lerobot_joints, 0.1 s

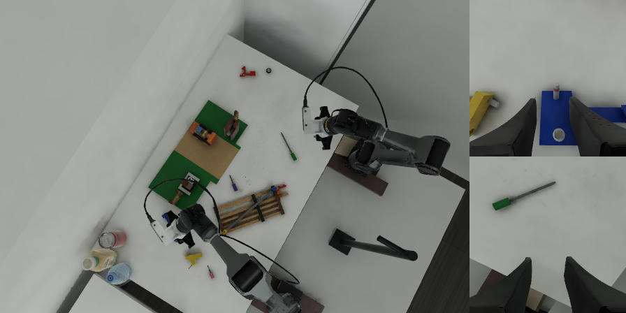R joints 6 62 -43 0 63 -28, 195 -283 141, 20 -3 -98, 53 -84 13, 31. L joints -16 124 -93 31 64 -97, 448 282 53, 17 46 -87, 92 -40 -4, 31. Camera 291 131 1440, 8 -14 -99, -86 -50 0
{"right_j1.pos": 5.6, "right_j2.pos": 62.3, "right_j3.pos": -42.9, "right_j4.pos": -0.5, "right_j5.pos": 63.0, "right_j6.pos": -28.5, "right_grip.pos": 35, "left_j1.pos": -16.1, "left_j2.pos": 123.9, "left_j3.pos": -93.0, "left_j4.pos": 31.3, "left_j5.pos": 64.2, "left_j6.pos": -96.5, "left_grip.pos": 35}

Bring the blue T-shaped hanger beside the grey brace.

{"right_j1.pos": -2.8, "right_j2.pos": 59.6, "right_j3.pos": -43.2, "right_j4.pos": 7.5, "right_j5.pos": 57.1, "right_j6.pos": -27.4, "right_grip.pos": 35, "left_j1.pos": -16.0, "left_j2.pos": 123.2, "left_j3.pos": -93.2, "left_j4.pos": 33.5, "left_j5.pos": 63.8, "left_j6.pos": -96.0, "left_grip.pos": 36}
